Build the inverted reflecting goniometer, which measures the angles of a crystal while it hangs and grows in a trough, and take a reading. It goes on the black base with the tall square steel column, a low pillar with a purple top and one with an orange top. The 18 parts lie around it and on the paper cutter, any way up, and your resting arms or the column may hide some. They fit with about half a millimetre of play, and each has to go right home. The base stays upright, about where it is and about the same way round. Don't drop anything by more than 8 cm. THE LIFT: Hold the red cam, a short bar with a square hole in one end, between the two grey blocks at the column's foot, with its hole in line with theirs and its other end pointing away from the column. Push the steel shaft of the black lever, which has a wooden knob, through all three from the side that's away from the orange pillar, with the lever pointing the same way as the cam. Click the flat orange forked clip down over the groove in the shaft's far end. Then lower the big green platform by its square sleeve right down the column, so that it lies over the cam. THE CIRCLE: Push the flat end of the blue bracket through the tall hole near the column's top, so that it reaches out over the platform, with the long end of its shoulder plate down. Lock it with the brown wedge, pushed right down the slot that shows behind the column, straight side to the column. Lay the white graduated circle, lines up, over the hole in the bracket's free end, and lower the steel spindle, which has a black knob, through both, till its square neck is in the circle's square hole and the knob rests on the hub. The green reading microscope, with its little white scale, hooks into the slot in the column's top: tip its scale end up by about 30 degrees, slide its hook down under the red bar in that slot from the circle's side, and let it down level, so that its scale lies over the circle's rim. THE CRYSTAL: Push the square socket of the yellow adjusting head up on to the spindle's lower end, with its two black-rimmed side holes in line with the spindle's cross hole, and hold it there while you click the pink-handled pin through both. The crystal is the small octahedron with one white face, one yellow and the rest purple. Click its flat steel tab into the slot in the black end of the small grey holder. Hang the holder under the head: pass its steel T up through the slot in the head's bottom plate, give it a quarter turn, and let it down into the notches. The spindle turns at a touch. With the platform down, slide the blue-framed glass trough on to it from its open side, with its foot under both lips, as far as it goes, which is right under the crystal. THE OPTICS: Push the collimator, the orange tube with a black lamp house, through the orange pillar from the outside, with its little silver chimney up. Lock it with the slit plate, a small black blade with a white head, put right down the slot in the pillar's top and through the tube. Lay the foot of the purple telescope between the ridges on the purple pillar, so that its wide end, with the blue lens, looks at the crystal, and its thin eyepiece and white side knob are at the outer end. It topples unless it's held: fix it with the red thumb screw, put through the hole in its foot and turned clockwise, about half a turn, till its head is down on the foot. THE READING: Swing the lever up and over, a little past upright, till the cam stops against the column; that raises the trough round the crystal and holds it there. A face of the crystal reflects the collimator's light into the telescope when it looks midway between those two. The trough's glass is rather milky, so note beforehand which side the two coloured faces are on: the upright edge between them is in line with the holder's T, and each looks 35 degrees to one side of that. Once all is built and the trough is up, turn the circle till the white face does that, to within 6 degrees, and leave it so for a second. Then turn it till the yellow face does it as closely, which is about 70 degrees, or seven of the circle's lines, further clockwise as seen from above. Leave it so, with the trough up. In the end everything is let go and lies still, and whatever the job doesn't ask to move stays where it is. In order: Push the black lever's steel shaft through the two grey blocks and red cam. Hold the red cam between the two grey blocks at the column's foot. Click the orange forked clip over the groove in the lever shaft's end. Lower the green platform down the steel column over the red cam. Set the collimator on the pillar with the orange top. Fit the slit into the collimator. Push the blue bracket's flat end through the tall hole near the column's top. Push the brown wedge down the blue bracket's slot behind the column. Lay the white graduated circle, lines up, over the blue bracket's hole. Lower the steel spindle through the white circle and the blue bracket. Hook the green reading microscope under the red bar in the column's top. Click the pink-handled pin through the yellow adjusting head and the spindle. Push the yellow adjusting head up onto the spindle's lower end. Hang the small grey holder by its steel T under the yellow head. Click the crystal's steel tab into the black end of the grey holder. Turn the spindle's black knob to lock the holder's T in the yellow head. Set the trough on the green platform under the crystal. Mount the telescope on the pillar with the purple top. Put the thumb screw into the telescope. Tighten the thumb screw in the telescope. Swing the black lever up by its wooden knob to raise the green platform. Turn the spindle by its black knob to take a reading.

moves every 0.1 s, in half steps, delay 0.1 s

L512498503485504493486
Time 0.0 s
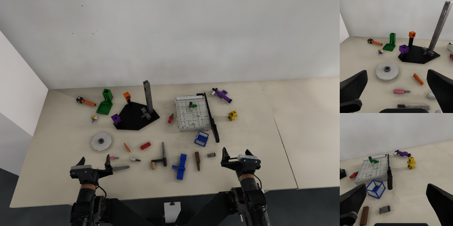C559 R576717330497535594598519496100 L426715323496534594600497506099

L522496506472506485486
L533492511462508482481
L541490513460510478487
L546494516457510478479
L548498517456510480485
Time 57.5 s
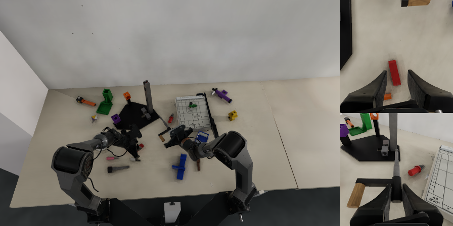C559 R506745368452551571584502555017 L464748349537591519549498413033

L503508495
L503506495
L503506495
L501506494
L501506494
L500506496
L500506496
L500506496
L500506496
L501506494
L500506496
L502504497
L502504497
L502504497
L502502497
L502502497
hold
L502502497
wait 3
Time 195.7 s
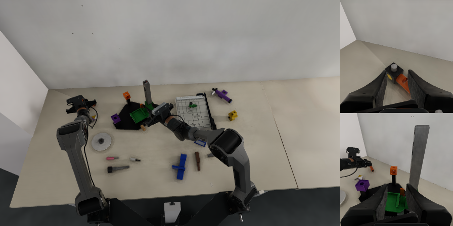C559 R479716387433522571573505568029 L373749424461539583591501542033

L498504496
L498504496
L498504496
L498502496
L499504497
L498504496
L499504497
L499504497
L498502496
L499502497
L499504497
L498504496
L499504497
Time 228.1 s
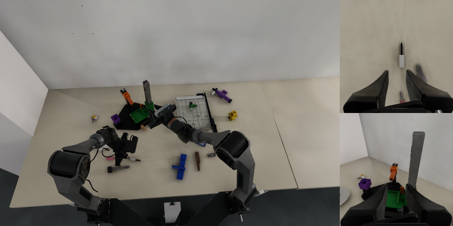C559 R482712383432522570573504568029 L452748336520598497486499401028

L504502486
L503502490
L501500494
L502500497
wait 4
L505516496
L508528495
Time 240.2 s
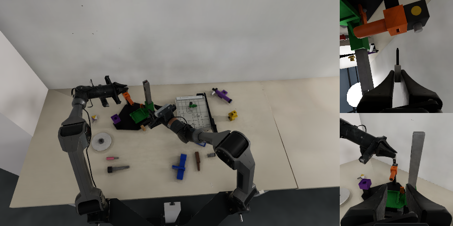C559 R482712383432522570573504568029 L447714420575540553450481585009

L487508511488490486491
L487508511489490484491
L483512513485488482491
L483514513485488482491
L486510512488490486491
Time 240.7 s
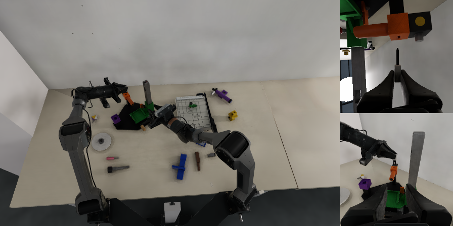C559 R482712383432522570573504568029 L446717421575538554444493583009

L488506509492494490491
L490502505497496493491
L491500504
L492500502
L492500502
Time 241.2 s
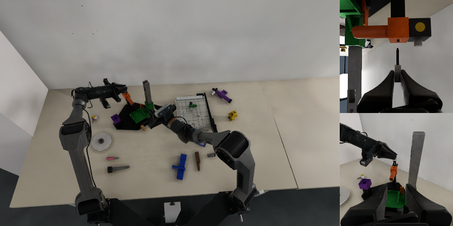C559 R482712383432522570573504568029 L445717422575538554442497581009

L492500502
L492500502
L492500502
L493502503
L496502502
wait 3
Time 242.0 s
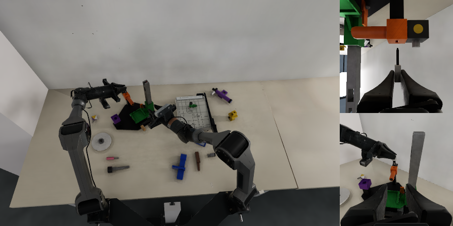C559 R482712383432522570573504568029 L444717422575537555441498581009

hold
L499502497501498498491
L498506496501496498491
L498512496
L497512498
L497504501
L496502502
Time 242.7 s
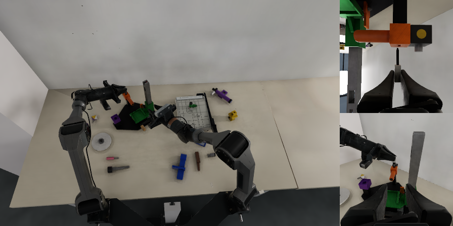C559 R482712383432522570573504568029 L444719421575536555441500581009

L496500502
L496500502
L496500502
L496500502
L496500502
L496500502
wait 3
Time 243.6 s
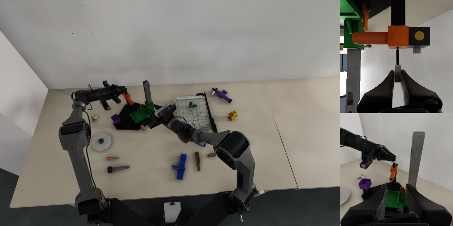C559 R482712383432522570573504568029 L444720422574536556440499580009

L500496500
L501496498
L500504500
L500510500
L500510500
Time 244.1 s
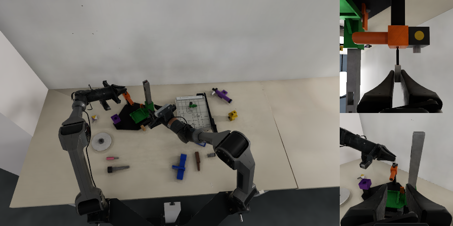C559 R482712383432522570573504568029 L444720422574536556440498580009

L500516500
L500520500
L500520500
L500518500
L500516500
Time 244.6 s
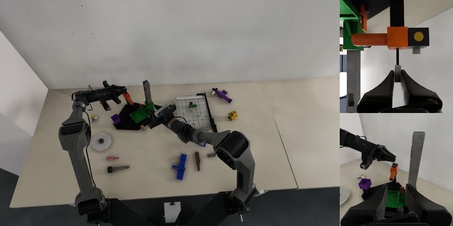C559 R482712383432522570573504568029 L444721422574536557440497580009

L500516500
L500514500
L500512500
L500510500
L500510500
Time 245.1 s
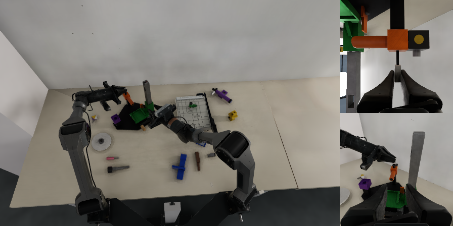C559 R482712383432522570573504568029 L444722422574536557440498580009

L500508500
L500508500
L500506500
L500504500
L500504500
L500504500
L501504498
L500504500
L500504500
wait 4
L500512500
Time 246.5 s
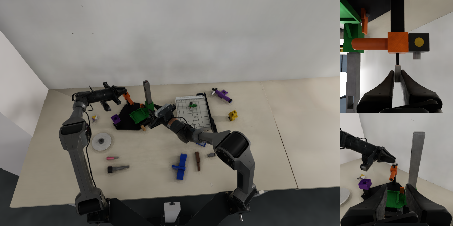C559 R482712383432522570573504568029 L444723422574536556440499580009

L500520500
L500520500
L500518500
L500518500
L500516500
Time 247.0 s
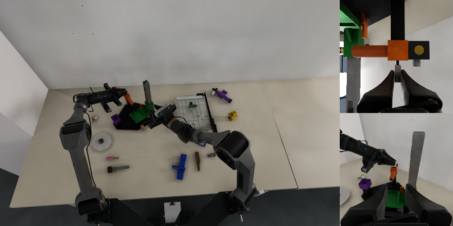C559 R482712383432522570573504568029 L444726422574536556440499580009

L500518500
L500518500
L500518500
L501516498
L501516498
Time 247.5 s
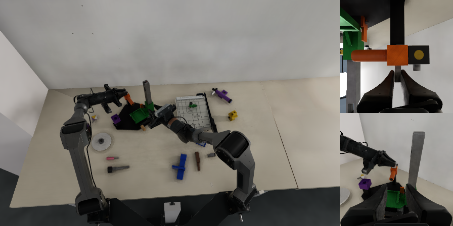C559 R482712383432522570573504568029 L444727422575535557440498580009

L500516500
L500516500
L500516500
L500516500
L500516500
L500516500
L500516500
L500516500
L498514499
L497514501
L497514501
L498514499
L498514499
L497514501
L497514501
L497514501
L497514501
R493510484501492487500 L498506499
R485520470505486473500 L501498498500500500491
R483528459509480461506 L501498498500500500514
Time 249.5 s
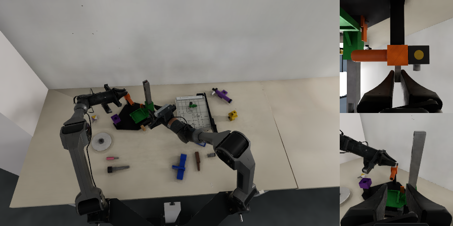C559 R482713382432525569571501570029 L444727422575535557440498580009

R481532454510478457506 L501500498500500500514
R487532452513476456505 L479490485500500500510
R490532452513476456500 L461468467
R493532454513474456500 L474452458510510511500
R496532453513474456500 L490438459520518521500
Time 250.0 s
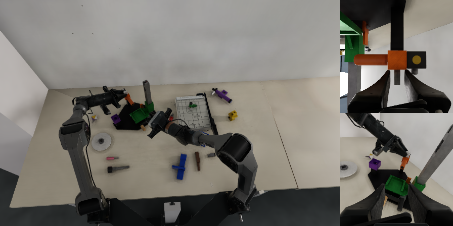C559 R479719372430540559555476580037 L439729419573537557439499579022

R500530453512474458505 L517426464529526529500
R502530454513474459505 L537418466532530531500
R505530456513472459505 L543422468532530531500
R508530456513472459500 L546426467531530533500
R513528456513472459500 L544428466531530533500
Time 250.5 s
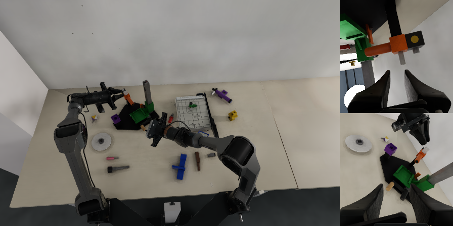C559 R480724364433555550529457586043 L442719414573543553455473585022

R514526457515472460500 L539430467531528533500
R516526458515470460500 L536430468531528533500
R518526459514470462500 L534430467533528534500
R521526461512470461500 L534432467533528534500
R525524463512470461500 L531432468534526532500
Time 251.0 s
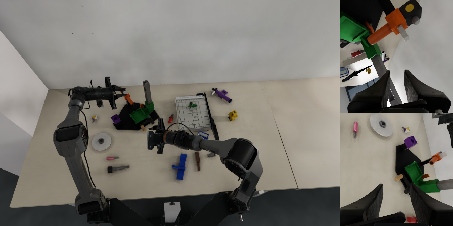C559 R482727355440567543498444583043 L448710409572550548479449583022

R527522463512468461500 L530432467534526532500
R529520464509468461500 L527432467534526532500
R530520462508468463500 L525432466535526535500
R532518463510470464500 L525434466535526535500
R532516466510470464500 L525434463533526534500
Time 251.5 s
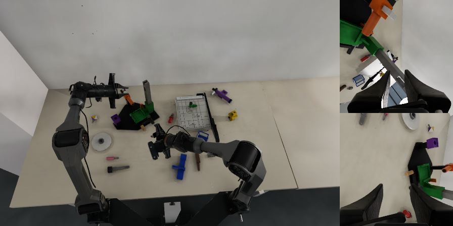C559 R487730349449577537468442575043 L452702405569555546504433574022

R536516468511470462500 L523434462534526532500
R541518471512468461500 L521434461534526532500
R543516472511468462500 L518434462536526533500
R548524471508468460500 L518434462536524533500
R553530471506468459500 L517434461535524535500
